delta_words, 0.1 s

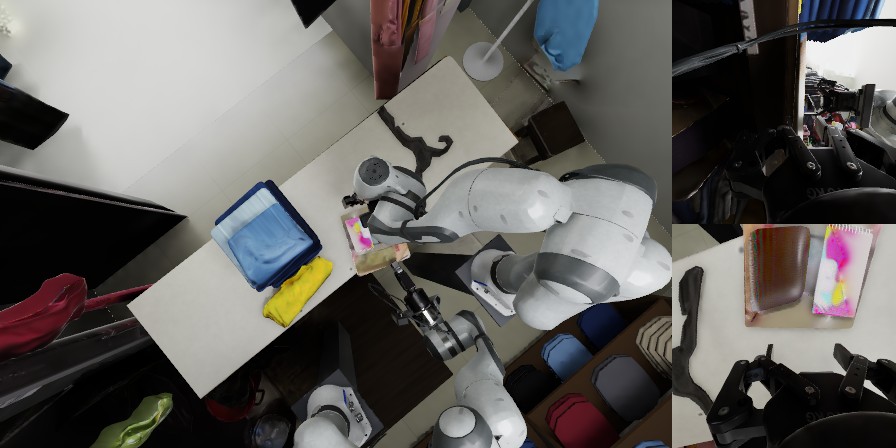R 91 1074 162, 2 100 -4, -93 0 -37, 87. L 194 1119 -53, -53 0 85, 0 -100 0, 38. Camera 1129, 0 100 7, 100 0 0

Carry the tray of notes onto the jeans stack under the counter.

R right 1 up 56 away 15 tipnear 7 tipright 3 close 1 L left 12 down 1 away 19 tipaway 0 close 3
